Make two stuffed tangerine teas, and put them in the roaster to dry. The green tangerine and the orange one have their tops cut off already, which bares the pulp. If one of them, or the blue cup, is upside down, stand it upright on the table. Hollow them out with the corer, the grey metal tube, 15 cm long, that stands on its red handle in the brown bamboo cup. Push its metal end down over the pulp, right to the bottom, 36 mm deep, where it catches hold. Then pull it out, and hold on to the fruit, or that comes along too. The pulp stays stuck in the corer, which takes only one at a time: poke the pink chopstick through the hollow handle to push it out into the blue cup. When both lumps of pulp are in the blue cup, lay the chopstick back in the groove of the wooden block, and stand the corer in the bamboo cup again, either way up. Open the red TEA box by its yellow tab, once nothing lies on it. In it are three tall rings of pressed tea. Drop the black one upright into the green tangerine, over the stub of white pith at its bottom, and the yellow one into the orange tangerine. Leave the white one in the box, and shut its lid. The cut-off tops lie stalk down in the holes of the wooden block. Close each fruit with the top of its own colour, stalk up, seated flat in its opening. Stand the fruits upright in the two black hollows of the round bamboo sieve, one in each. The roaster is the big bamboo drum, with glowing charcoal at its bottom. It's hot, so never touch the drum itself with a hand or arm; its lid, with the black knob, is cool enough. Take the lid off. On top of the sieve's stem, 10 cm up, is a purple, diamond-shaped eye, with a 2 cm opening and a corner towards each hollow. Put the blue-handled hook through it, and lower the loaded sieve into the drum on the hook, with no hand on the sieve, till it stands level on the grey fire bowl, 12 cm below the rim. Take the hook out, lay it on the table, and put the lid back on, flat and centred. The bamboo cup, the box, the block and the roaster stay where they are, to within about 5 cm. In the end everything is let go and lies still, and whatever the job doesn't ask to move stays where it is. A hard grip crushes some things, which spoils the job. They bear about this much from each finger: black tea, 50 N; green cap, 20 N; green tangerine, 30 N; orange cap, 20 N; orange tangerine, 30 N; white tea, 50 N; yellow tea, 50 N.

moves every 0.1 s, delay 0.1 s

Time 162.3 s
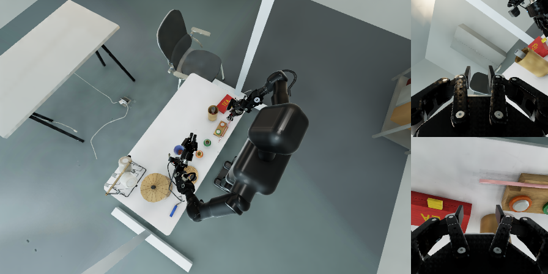C573 R543809391468593517461503408057e600704397 L479754334528488595445417505033e487737221

R481498474497489492500
R481497478498491495500e470498499
R482498478498491494500e466497497
R481498473498488492500
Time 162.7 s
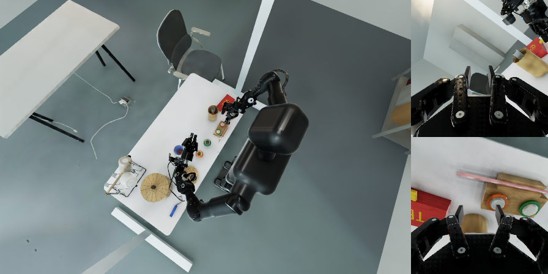C573 R537809381477597509473502404057e590705397 L480755334528488595445417506033e487737221

R482497477499490495500
R484498477499491494500 Le496495500
R485499476498491492500e461493488 Le495495500
R482498475498490494500e459489486 L498499500
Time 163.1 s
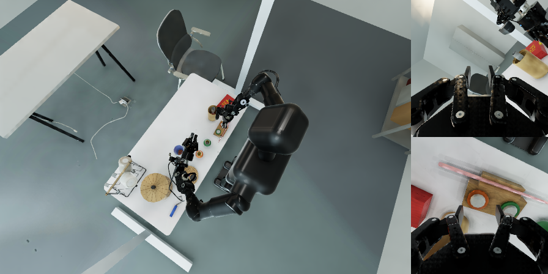C573 R531809372487599503486501401057e578705395 L480755334529488595445417506033e487736222

R488497488500493498500
R492498489500495498500
R495499488500496496500
R493499487499495497500e475488487
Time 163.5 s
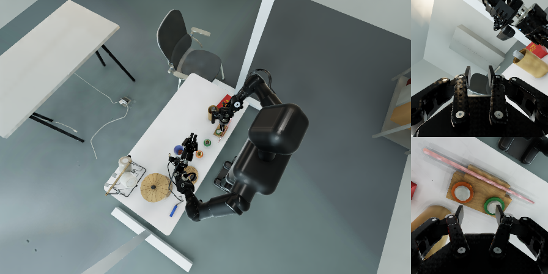C573 R527808365492600501495500400057e567702392 L480754334529488595445417506033e486736222

R493499490499496498500e476485487
R493497494501496498500
R494498493500497499500
R496500494500497498500
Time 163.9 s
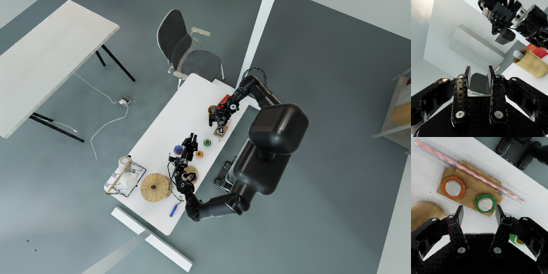C573 R525808361496600499500499400057e559699387 L480754334528488595445417506033e486736222

R496500494500498498500e484490488
R496499492500498499500e483487487
R496498497 Le496495500
R498499499 Le496495500
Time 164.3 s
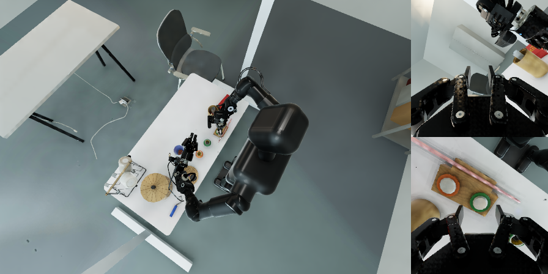C573 R523808359498600499503499400057e555696384 L480755334528488595445417506033e486735222

hold
hold
hold
hold
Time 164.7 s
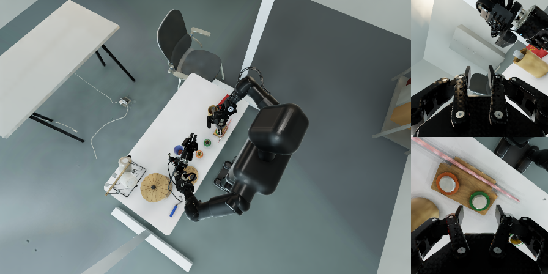C573 R523808359498600499503499400057e554696384 L480754334528488595445417506033e485734222

hold
hold
hold
R500508500
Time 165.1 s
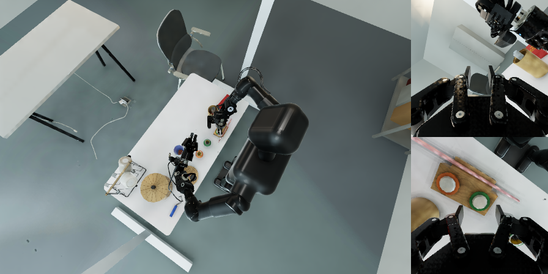C573 R523808359498600499503499400057e554696384 L480754334529488595445417506033e485734222

R500516500
R502514499
R502511499e493503493
R500511499e492502492
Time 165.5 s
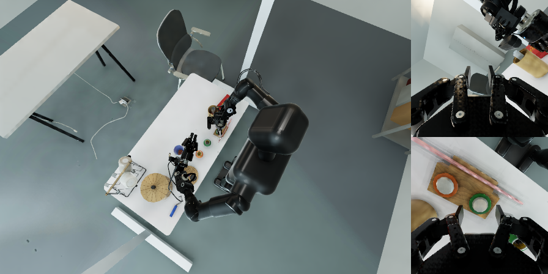C573 R523812359498600499503499400057e553699383 L480754334528488595445417506033e485734222

R499510499
R500509499
R502509500
R501508500
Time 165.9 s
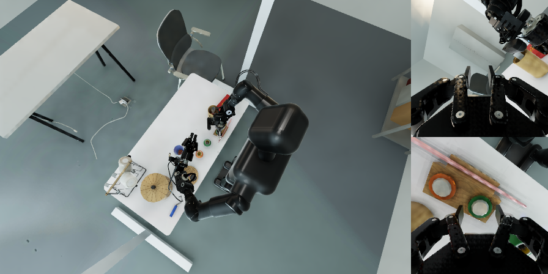C573 R523816359498600499503499400057e551701381 L480754334528488595445417506033e485734222

R501508499
R501507499
R501505499e496501495
R501503499500500499495e496498496
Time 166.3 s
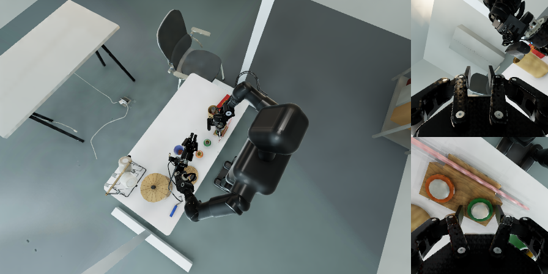C573 R523819359498600499503499400057e551702380 L480754334528488595445417506033e485734222

R499500499500499500495
R499500500499500500492
R500500500500500500492
R500500501500500500492
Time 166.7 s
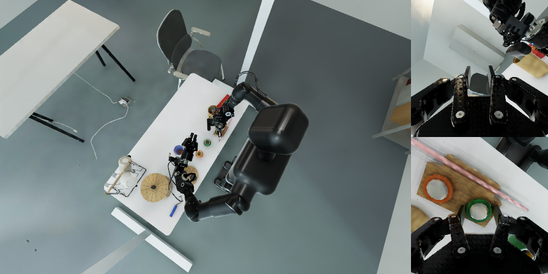C573 R523819359498600499504499400049e550702379 L480754334528488595445417506033e485734222

R501500499500500500492
R501500500500500500493
R500500500500500500495
hold
